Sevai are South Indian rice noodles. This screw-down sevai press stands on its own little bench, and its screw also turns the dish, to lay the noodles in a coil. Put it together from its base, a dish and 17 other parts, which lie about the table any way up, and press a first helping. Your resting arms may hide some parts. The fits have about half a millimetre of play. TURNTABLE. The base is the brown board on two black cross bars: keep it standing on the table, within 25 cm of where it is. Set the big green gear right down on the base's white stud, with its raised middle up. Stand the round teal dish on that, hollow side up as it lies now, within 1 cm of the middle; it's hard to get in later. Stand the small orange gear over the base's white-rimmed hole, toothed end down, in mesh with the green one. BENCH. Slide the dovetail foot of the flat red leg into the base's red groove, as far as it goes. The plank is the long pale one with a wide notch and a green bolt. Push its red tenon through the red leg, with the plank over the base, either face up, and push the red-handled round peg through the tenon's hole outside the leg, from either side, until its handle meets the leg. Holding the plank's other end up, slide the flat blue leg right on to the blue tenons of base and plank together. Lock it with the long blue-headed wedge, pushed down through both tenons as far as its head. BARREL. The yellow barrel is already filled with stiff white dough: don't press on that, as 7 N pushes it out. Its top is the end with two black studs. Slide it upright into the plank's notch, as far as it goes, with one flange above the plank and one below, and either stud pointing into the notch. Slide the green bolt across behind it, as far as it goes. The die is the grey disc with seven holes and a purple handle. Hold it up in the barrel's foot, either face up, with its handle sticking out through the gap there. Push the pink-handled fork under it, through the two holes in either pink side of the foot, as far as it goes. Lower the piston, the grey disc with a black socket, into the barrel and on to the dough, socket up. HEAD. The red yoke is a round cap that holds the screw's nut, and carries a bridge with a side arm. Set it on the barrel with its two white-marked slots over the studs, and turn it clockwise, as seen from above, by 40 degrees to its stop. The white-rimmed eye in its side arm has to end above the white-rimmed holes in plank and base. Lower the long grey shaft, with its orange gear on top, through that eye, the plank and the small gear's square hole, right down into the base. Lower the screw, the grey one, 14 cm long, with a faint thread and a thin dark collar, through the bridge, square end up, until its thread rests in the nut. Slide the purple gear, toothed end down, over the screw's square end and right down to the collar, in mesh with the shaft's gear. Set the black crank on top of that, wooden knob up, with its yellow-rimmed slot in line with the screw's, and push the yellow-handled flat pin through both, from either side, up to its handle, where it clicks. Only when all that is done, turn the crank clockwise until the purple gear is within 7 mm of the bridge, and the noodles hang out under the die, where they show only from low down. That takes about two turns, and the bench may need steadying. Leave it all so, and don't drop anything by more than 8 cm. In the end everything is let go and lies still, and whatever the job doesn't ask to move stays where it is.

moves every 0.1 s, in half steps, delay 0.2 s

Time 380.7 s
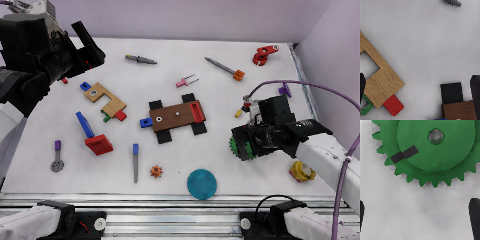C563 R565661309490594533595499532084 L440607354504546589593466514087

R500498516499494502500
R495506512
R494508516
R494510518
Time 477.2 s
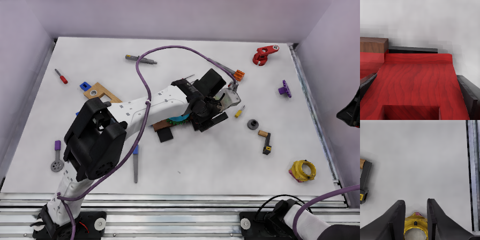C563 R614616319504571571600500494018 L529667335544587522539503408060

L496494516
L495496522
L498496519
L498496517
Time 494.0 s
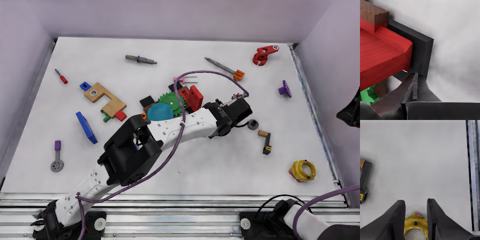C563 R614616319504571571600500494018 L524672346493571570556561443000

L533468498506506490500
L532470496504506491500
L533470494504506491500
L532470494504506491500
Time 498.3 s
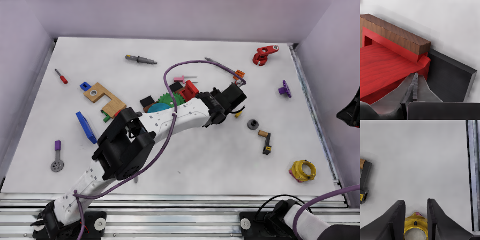C563 R614616319504571571600500494018 L523667356499569573557560444000

L481510521
L480512519
L482510517
L486512512
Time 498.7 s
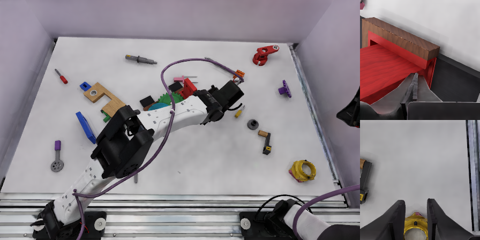C563 R614616319504571571600500494018 L522667358499569573557560444000

L489510507
L493510504
L493512504
L493510504
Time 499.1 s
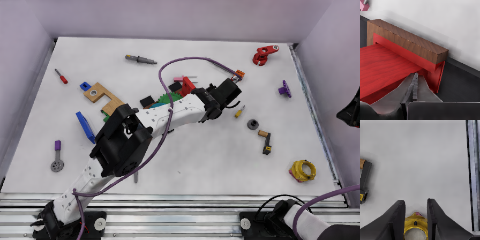C563 R614616319504571571600500494018 L521667360499569573557560444000

L493510504
L493510504
L495506503
L496504501
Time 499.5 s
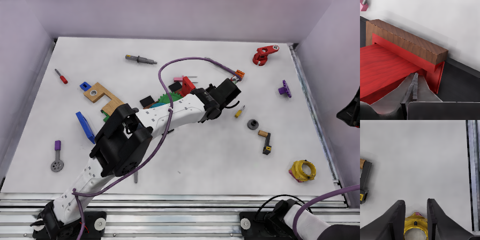C563 R614616319504571571600500494018 L520667360499569572556560443000

hold
hold
hold
hold
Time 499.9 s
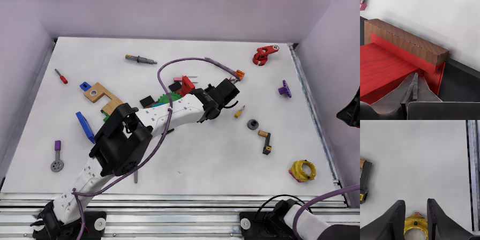C563 R614616319504571571600500494018 L520668360499569572556560443000

hold
L505490486
L509482471
L504470448501502504500
L495460429502504510500
L482464410506510517514
L474470403511514520513
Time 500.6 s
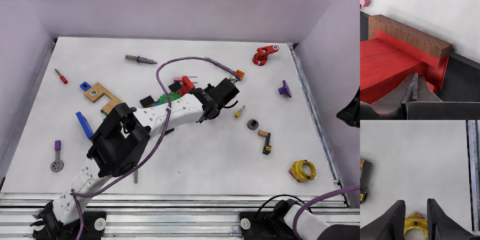C563 R614616319504571571600500494018 L519666358499569572556560443000

L465480408514516523513
L460484421518516524500
L458486432520516522500
L455486433520518522500
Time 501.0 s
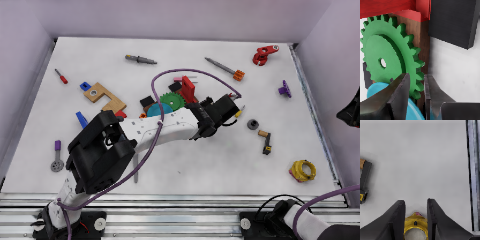C563 R614616319504571571600500494018 L514661343499568573545566440014

L470488454516512517500
L469486456516512517500
L464490455518512516500
L442500442518514522500
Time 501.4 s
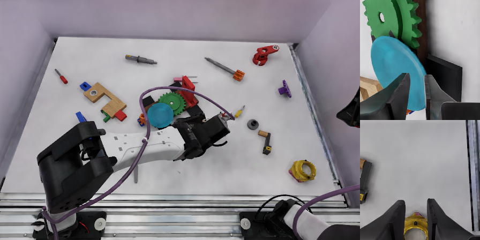C563 R614616319504571571600500494018 L506660333499563577533573440014

L460498454515512517500
L466494463516510515500
L468496469515508513500
L456504465514508515500
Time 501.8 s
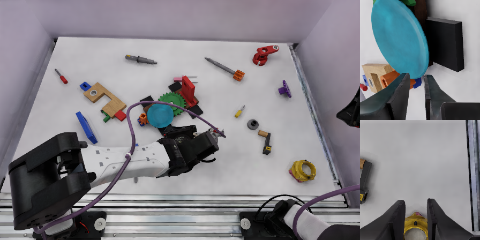C563 R614616319504571571600500494018 L498659325500559580524578442014

L461504466512508516500
L473502476511506512500
L488504493509504510500
L495510505508502508500
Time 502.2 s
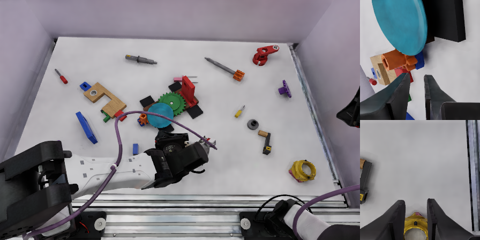C563 R614616319504571571600500494018 L491659320501556583517582445014

L499514513506500507500
L498518515504500507500
L496522516504500509500
L494528516502498510500
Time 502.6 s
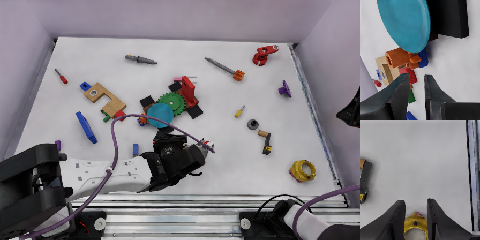C563 R614616319504571571600500494018 L491659320503554584516583447014

L491532515500498510500
L494532510499500511500
L495534503499500513500
L496536499497500513500
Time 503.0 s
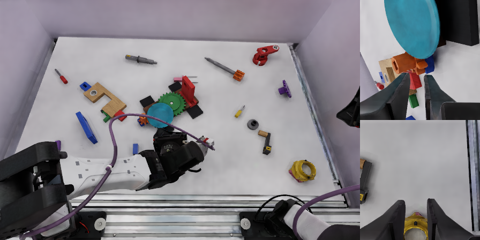C563 R614616319504571571600500494018 L491658323503552586517584449014

L495536497497500513500
L495536497497500513500
L495534497497500511500
L495530497497500511500
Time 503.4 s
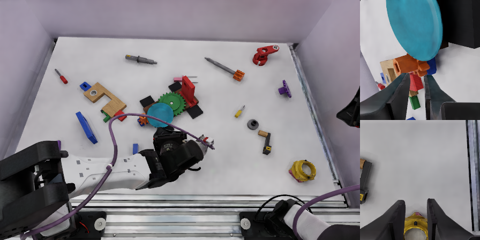C563 R614616319504571571600500494018 L491658323503551586517584449014

L495518497498500507500
L498506499
hold
hold
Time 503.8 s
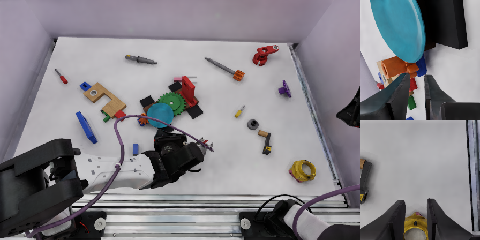C563 R614616319504571571600500494018 L490662323501553585513584447014

L499504504502498508500
L500510508503498514500
L501516514503498520500
L507514519506498523500
L511506528507498519500
L512500532508498515500
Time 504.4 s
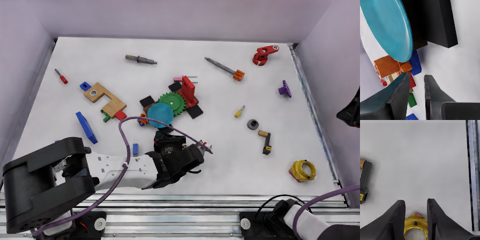C563 R614616319504571571600500494018 L489666323497553585506585447014

L509496529506498509500
L508490531507498502500
L509488529
L511488528505500495500
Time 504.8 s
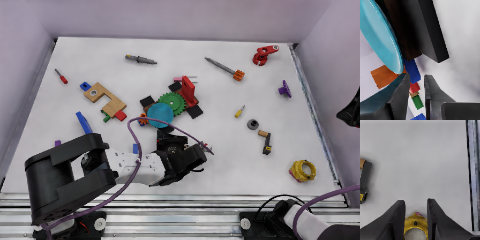C563 R614616319504571571600500494018 L489669326492552585498585448014

L512488530505500495500
L512490530
L513492528
L514492521
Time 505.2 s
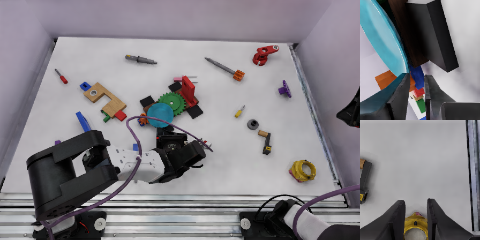C563 R614616319504571571600500494018 L488669328491551586497586449014

L516492517
L518490514501500494500
L517490512501500494500
L517492512501500494500
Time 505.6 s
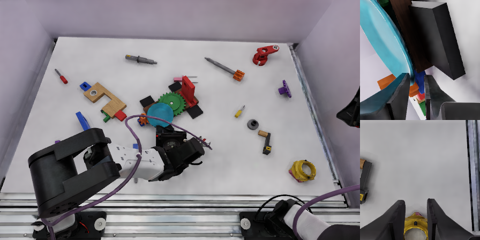C563 R614616319504571571600500494018 L488669330491550586497586450014

L515494511
L510496508
L507498504
L504500501
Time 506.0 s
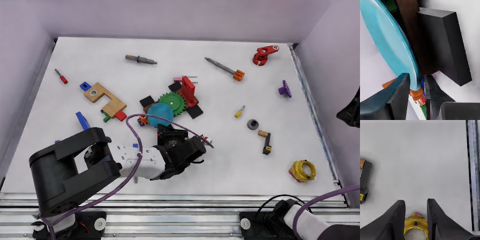C563 R614616319504571571600500494018 L489668331491549587498587450014

hold
hold
hold
hold
